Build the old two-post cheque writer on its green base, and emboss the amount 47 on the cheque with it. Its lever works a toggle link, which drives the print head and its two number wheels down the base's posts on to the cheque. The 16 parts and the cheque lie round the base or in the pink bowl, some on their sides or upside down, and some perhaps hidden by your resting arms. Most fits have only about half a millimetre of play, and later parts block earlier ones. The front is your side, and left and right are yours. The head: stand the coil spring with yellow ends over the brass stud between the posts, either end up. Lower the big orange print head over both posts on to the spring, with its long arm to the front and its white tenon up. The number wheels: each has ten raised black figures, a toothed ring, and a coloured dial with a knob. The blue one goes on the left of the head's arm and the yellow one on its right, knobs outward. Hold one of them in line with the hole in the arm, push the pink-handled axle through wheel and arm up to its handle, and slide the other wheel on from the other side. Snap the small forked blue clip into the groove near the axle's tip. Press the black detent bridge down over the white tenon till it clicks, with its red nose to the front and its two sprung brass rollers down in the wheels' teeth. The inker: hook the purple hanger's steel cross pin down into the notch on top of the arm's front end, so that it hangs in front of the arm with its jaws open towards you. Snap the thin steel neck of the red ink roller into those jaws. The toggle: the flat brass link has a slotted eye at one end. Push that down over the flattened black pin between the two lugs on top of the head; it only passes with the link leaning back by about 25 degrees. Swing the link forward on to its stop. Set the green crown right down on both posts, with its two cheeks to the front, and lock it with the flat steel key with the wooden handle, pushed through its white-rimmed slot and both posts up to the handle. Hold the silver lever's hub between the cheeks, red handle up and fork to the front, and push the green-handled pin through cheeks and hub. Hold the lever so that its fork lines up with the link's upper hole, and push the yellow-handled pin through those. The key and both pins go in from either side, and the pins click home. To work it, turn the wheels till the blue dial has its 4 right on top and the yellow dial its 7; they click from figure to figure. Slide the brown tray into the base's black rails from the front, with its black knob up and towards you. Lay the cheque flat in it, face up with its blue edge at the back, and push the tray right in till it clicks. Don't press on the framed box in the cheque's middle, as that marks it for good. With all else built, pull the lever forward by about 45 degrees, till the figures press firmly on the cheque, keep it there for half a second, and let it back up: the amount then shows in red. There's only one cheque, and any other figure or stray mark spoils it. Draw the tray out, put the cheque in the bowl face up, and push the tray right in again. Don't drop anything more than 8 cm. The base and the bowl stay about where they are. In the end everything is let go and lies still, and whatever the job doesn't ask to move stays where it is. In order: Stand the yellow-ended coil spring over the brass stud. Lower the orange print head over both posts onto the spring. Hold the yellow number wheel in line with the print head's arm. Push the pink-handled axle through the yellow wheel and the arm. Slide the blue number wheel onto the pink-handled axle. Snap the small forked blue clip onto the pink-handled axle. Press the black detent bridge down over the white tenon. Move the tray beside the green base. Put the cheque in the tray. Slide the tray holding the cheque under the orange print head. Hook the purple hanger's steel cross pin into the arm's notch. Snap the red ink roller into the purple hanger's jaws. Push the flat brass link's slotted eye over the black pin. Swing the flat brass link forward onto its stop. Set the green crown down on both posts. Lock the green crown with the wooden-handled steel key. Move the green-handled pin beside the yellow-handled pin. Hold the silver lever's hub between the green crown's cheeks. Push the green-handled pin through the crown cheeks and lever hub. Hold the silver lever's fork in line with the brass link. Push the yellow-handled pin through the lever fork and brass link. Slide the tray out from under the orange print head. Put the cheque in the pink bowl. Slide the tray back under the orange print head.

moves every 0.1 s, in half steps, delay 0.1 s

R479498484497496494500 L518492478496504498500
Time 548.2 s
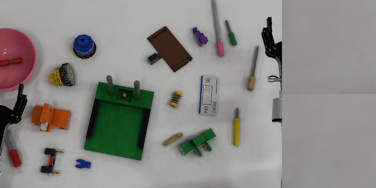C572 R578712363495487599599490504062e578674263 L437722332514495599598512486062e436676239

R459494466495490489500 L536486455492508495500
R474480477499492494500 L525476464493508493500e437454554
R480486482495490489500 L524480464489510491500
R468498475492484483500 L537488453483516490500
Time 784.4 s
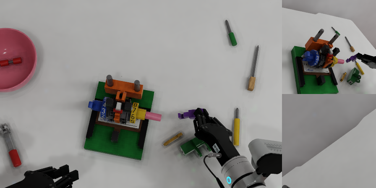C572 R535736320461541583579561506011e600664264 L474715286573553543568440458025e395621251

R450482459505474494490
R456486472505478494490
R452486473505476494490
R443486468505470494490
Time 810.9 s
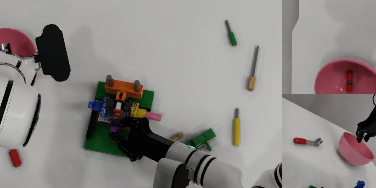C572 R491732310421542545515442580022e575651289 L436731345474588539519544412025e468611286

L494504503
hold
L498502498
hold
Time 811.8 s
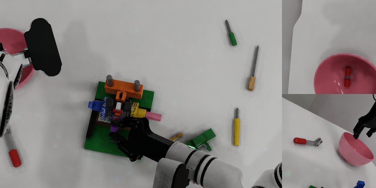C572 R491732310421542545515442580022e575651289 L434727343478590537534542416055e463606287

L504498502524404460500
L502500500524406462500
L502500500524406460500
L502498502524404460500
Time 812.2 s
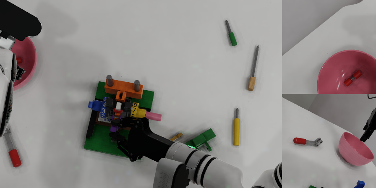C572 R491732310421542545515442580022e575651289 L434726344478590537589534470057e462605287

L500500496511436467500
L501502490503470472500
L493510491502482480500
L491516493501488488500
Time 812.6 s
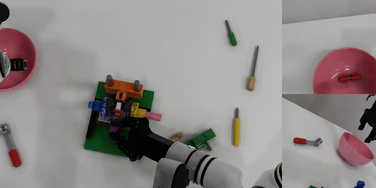C572 R491732310421542545515442580022e575651289 L434726343484592536599513511057e458604287

L499518494501492492500
L498514500501494494500
L500514500501494494500
L498514498501494494500
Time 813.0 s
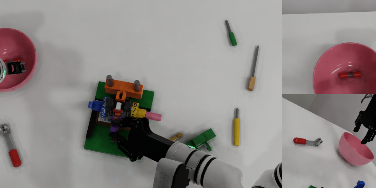C572 R491732310421541545515442580022e575651289 L433730342488593535598507516057e452605287

L498514496501494492500
L498508500501496494500
L496502502
hold
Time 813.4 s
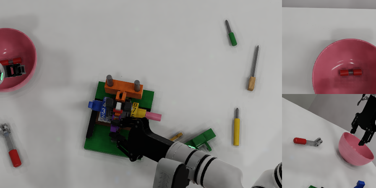C572 R491732310421542545515442580022e575651289 L433732341490593535598503519057e449607288

hold
hold
L498524518508500501500
L493548535514500503500
L494544522510500503500
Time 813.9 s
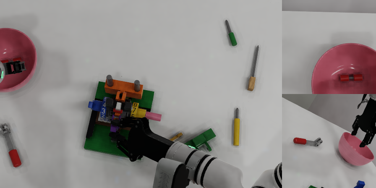C572 R491732310421541545515442580022e575651289 L432735344490592539598503519057e448610288

L496542520508500501500
L495542530512500501500
L496544524510500501500
L499528510
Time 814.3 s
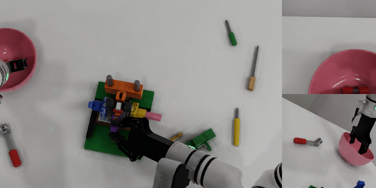C572 R491732310421541545515442580022e575651289 L431743350489588545598503519057e447621288

L499520510502500500500
L497520514
L499524508502500500500
L499520506
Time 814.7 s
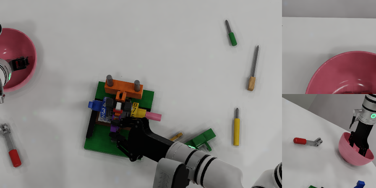C572 R491732310421541545515442580022e575651289 L430748353488587547598503519057e447628287

L499516506
L498512504
L500512502
L500514504
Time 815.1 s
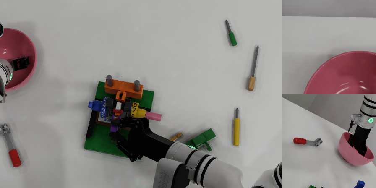C572 R491732310421541545515442580022e575651289 L430750354488587548598503519057e447633286

L499514506
L500512500
L500506498500500500460
L502502496500500500460
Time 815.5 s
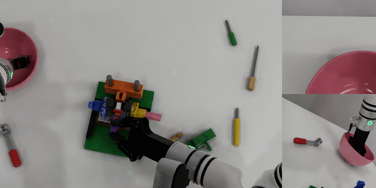C572 R491732310421541545515442580022e575651289 L430752355488587548598503519052e447636285

L502502498500500500460
L502502498500500500460
L502502498500500500460
hold
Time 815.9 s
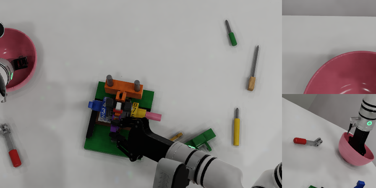C572 R491732310421541545515442580022e575651289 L430752355488587549598503519047e447636285

hold
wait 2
R521490492
R542480484
R560478504500498498500
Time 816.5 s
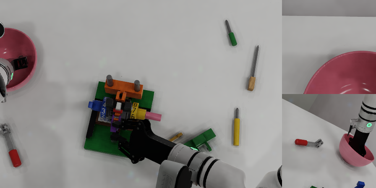C572 R493730309421541545515442580022e577649290 L430752355488587549598503519047e447636285

R564478526502496496500
R559480536505496494500
R557480534503494494500
R559480534501492494500
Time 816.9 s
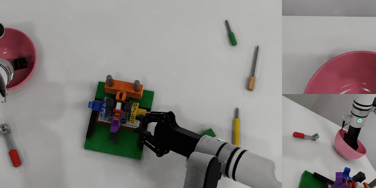C572 R505726312420543543511442580022e584642292 L430752355488586549598503519047e447636285

R561480538503492492500
R561478538505490490500
R563478538503488490500
R561478538503488490500
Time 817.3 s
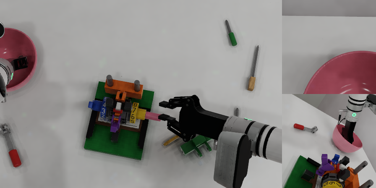C572 R517723319420547537503441581022e588632294 L430752355488586549598503519047e447636285

R559478538505488492500
R557478538505488494500
R553480533505490492500
R532486521502494496500
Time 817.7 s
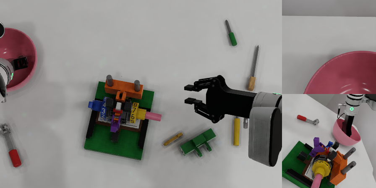C572 R529719326420551532494441580022e589625295 L430752355488586549598503519047e447636285

R527488517502496498500
R529490515
R531492517
R523492512500498498500
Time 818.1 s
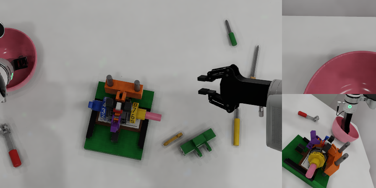C572 R535716329420552530491440579022e591623294 L430752355488586549598503519047e447636285

R519494510
R515494509
R513494507
R516496505500498498500
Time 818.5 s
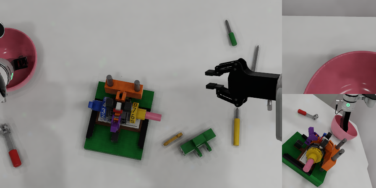C572 R538715331420552529489440579022e591623294 L430752355488586549598503519047e447636285

R515496507
R513496507
R508498503
R504500500
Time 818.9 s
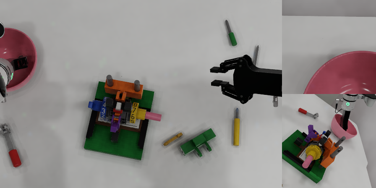C572 R540714333420553529488440579022e592623294 L430752355488586549598503519047e447636285

hold
hold
L500480498
L500458498
L493430509
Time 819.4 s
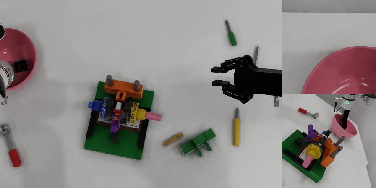C572 R541714333420553529488440579022e592623294 L430751353489588547598503519047e447632286

L489414515
L487404513
L485400511
L483396510
